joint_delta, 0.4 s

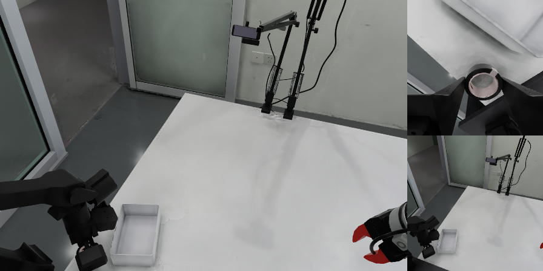R joints -16 65 29 -54 0 23, 134 -38 30, -1 0 -100, -63 -78 0, 50. Camera -195 -447 809, 72 25 -65, 35 -94 3

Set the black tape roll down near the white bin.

R501510483526499504518
